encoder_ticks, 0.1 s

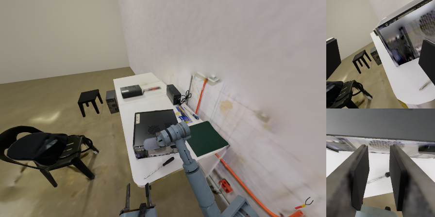R joints 160 -113 -113 -80 -10 98 15, 629 24 234, 48 11 -87, 23 -97 1, 21. L joints -69 -114 139 -97 -30 -55 103, 434 120 171, 97 23 0, 20 -85 -50, 88. Base. Head 0 38. Camera 253 0 808, 78 0 -63, 0 -100 0
3874,767,760,1136,1938,3168,2217,21,1265,754,3631,945,1702,1420,3225,88,0,0,2048,2048,2485

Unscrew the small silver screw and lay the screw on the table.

3874,767,760,1136,1938,3168,2217,21,1265,754,3631,945,1702,1420,3225,88,10,3,2045,2048,2484
